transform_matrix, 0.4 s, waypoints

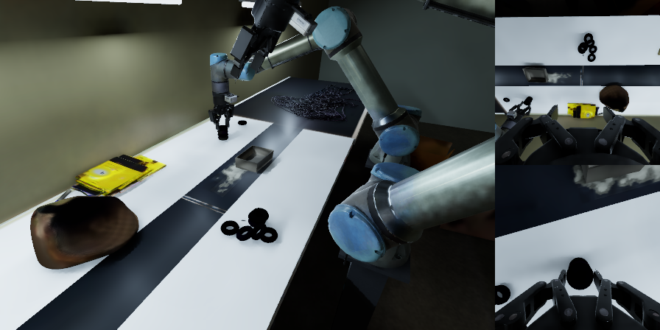R 733 -132 66, 0 0 -100, 27 96 0, 57. L 367 313 420, 47 -2 -88, 1 100 -2, 87. Camera 67 858 536, 41 -76 -50, -88 -47 0
right matrix: -0.964 0.267 0.004 0.733 0.267 0.964 -0.005 -0.132 -0.005 -0.004 -1.000 0.066; gripper: 0.057
left matrix: -0.883 0.014 0.469 0.367 0.005 1.000 -0.021 0.313 -0.469 -0.016 -0.883 0.420; gripper: 0.087

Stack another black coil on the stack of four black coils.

right matrix: -0.964 0.266 -0.004 0.732 0.266 0.964 0.002 -0.139 0.004 0.001 -1.000 0.105; gripper: 0.064
